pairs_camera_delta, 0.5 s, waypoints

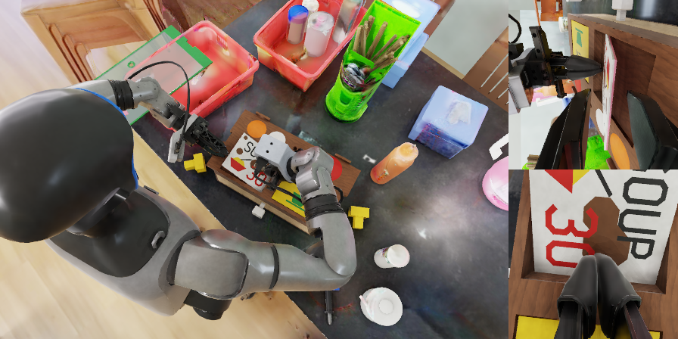R 30 6 762, -54 10 84, 43 -82 37, 0. L -73 -38 743, 77 60 19, -34 13 93, 25. Camera 809, -1 -35 -94

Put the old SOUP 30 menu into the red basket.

R: position x=+1 y=-6 z=+6 rotation rx=+1.7 ry=+1.3 rz=+1.1 | L: position x=+16 y=+10 z=+4 rotation rx=+0.3 ry=+0.2 rz=-0.7 grip=+1
